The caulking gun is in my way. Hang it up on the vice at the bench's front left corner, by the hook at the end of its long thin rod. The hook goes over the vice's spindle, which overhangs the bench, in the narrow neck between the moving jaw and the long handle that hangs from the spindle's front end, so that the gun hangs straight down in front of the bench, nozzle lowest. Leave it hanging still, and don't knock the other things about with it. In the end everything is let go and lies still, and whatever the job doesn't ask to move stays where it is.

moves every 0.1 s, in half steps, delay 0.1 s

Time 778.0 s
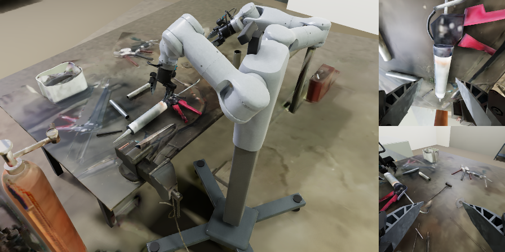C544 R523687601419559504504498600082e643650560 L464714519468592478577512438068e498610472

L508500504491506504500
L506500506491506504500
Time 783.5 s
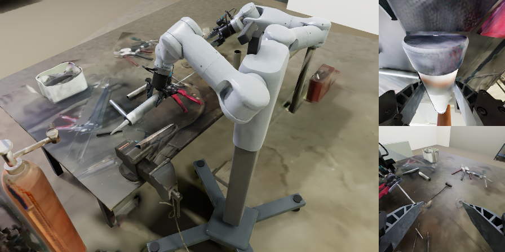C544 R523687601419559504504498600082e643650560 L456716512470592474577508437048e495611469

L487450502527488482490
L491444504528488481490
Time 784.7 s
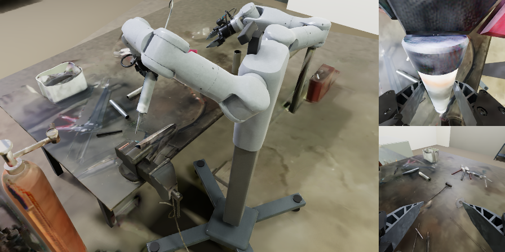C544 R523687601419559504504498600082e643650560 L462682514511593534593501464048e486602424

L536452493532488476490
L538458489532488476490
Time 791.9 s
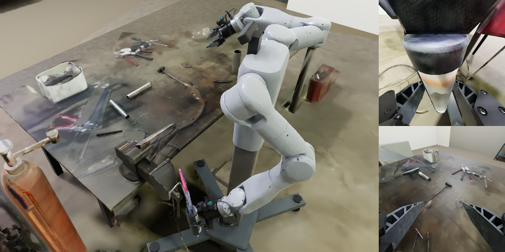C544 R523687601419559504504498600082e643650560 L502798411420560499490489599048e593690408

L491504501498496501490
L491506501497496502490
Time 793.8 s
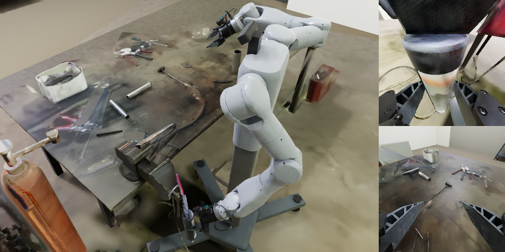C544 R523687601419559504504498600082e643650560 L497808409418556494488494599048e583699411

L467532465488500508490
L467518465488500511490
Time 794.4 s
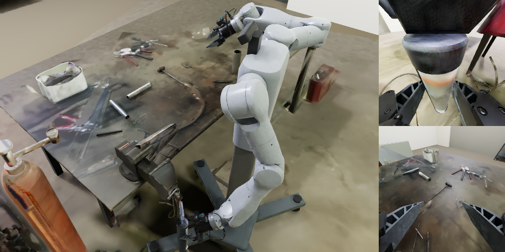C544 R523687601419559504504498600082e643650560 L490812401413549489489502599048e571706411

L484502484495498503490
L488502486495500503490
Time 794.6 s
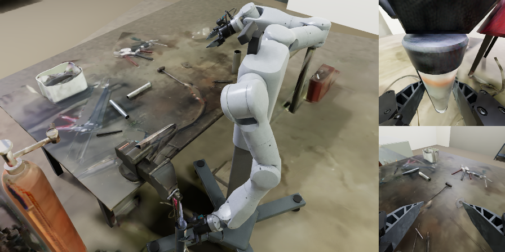C544 R523687601419559504504498600082e643650560 L488813400413548488488504599048e569707411

L490502485
L488502486497500502490
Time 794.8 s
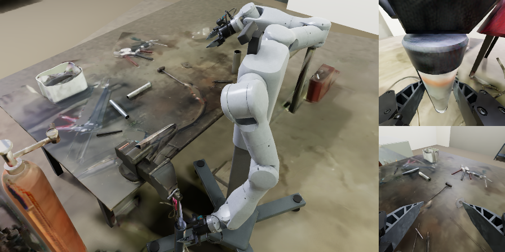C544 R523687601419559504504498600082e643650560 L487813398412546488489505599048e568707411

L489502488497500502490
L491502487497498502490
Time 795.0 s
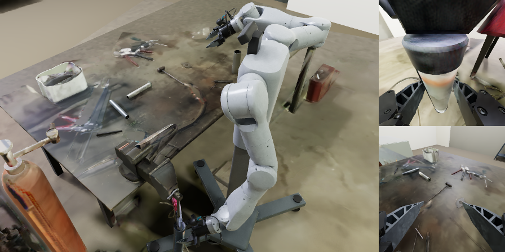C544 R523687601419559504504498600082e643650560 L486813398412545487489506599048e566708411

L493502490
L498502494
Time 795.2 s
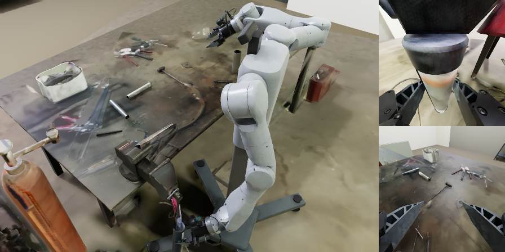C544 R523687601419559504504498600082e643650560 L486813397411544487488506599048e565708412

L499502496
L499502496
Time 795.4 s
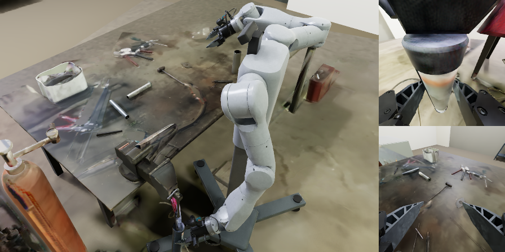C544 R523687601419559504504498600082e643650560 L486813397411544487488506599048e565708412

L499502496
L499502496
L501502497
hold
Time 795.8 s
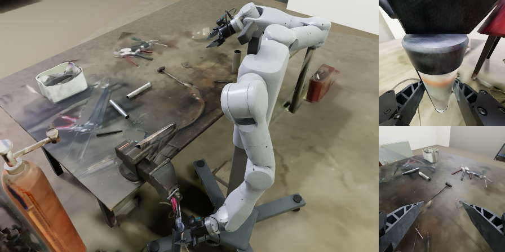C544 R523687601419559504504498600082e643650560 L485813397411544486488506599048e565708412

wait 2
L502502499500500500530
L502500499500500500530
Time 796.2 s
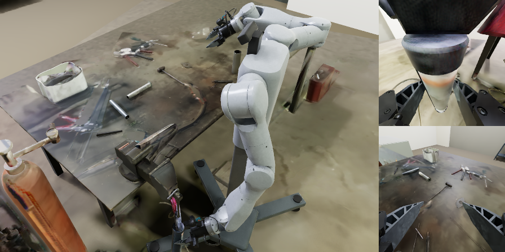C544 R523687601419559504504498600082e643650560 L485813396411544486488507599052e565708412

L503502501500500500525
L503500501500502500507
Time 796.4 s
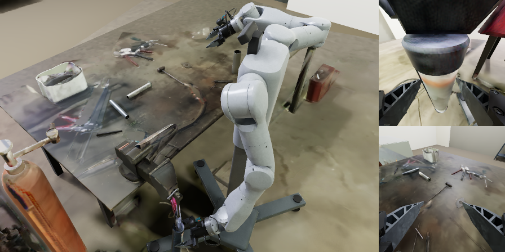C544 R523687601419559504504498600082e643650560 L485813396411544486488507599076e565708412

hold
hold
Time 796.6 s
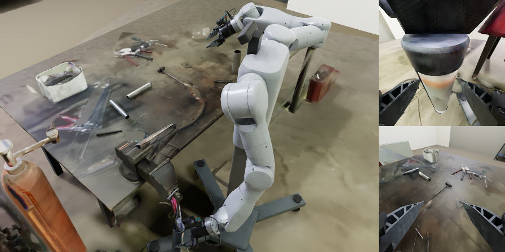C544 R523687601419559504504498600082e643650560 L485813396411544486488507599077e565708412

hold
L521492505
L539482508
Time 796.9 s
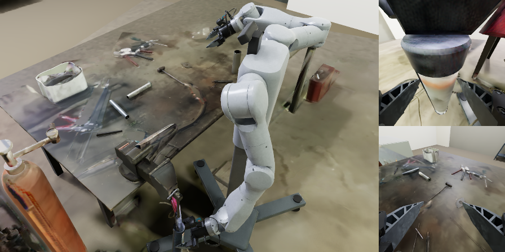C544 R523687601419559504504498600082e643650560 L486812396411544486488507599077e567707411

L560476510
L565470511
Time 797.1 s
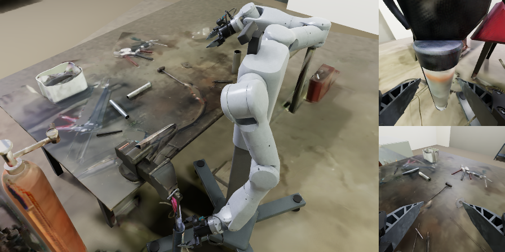C544 R523687601419559504504498600082e643650560 L491809397411544486488507599077e572705411

L546482510
L539484508
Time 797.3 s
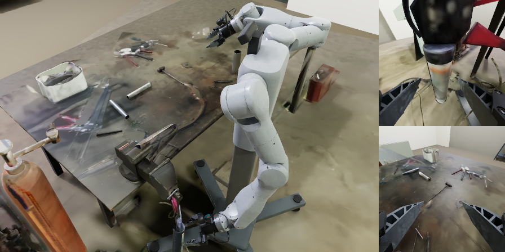C544 R523687601419559504504498600082e643650560 L497807398411544486488507599077e577703410

L537480509
L544482509
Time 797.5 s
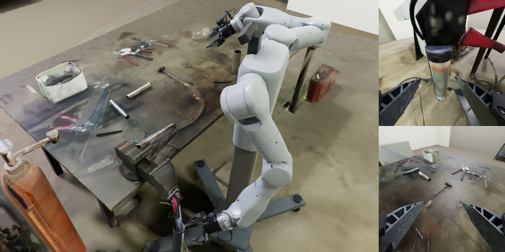C544 R523687601419559504504498600082e643650560 L500805398411544486488507599077e581701410

L532486508
L523488506
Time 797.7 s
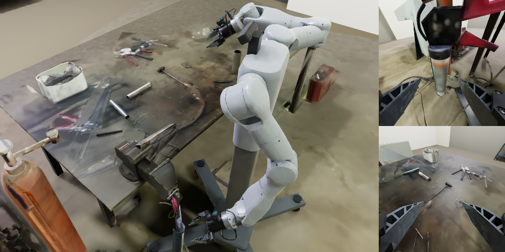C544 R523687601419559504504498600082e643650560 L504804399411544486488507599077e583699410

L521490505e519490514
L521492505e517492515
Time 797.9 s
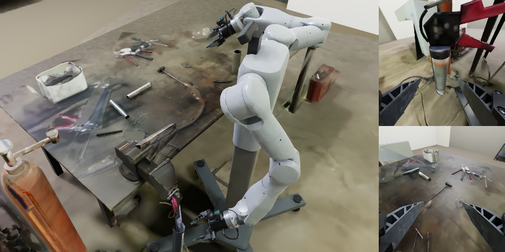C544 R523687601419559504504498600082e643650560 L506803400411544487489507599077e585698411

L516492499
L512494499
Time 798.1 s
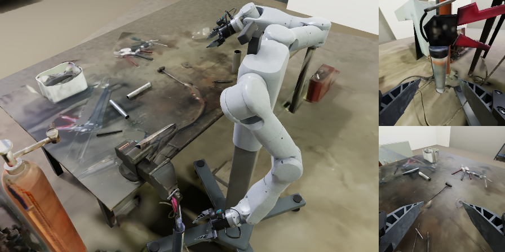C544 R523687601419559504504498600082e643650560 L507802400411544487488507599077e587697412

L511494502
L511494502
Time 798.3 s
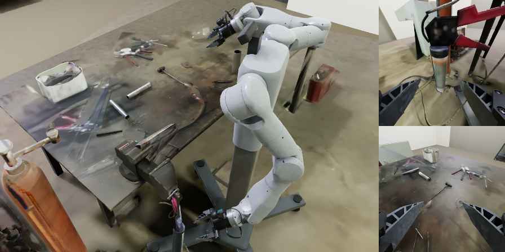C544 R523687601419559504504498600082e643650560 L508801400411544487488507599077e588697412

L513494501
L508496502
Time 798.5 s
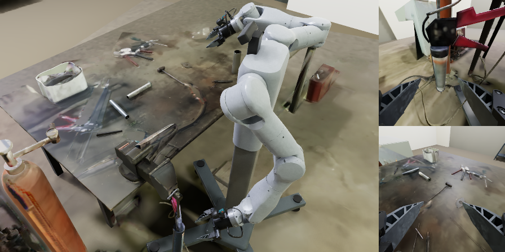C544 R523687601419559504504498600082e643650560 L509801400411544487488507599077e588696413

L504498502
hold
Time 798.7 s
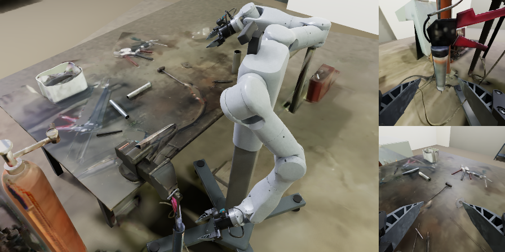C544 R523687601419559504504498600082e643650560 L510801400411544487488507599077e589696413

hold
hold
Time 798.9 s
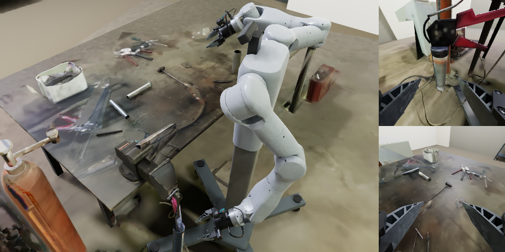C544 R523687601419559504504498600082e643650560 L510801400411544487488507599077e589696413

hold
hold
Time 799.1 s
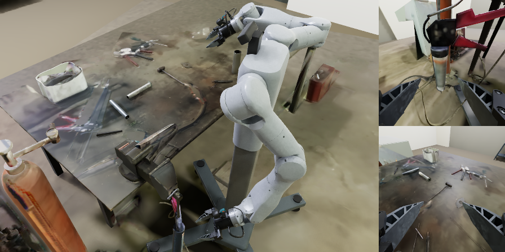C544 R523687601419559504504498600082e643650560 L510801400411544487488507599077e589696413

hold
hold
